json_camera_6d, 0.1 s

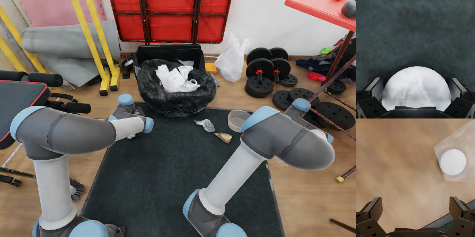R 613 115 1084, 0 64 77, -61 61 -51, 85. L -284 82 1147, -1 64 77, 47 68 -56, 84. Camera 953, 1 -64 -77
{"right": {"position": [0.613, 0.115, 1.084], "rotation": [0.791, 0.471, -0.390, -0.611, 0.605, -0.510], "gripper": 0.085}, "left": {"position": [-0.284, 0.082, 1.147], "rotation": [0.881, -0.356, 0.313, 0.473, 0.682, -0.558], "gripper": 0.084}}

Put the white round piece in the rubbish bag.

{"right": {"position": [0.613, 0.115, 1.084], "rotation": [0.790, 0.472, -0.391, -0.613, 0.604, -0.509], "gripper": 0.085}, "left": {"position": [-0.284, 0.082, 1.147], "rotation": [0.881, -0.355, 0.314, 0.474, 0.681, -0.558], "gripper": 0.066}}
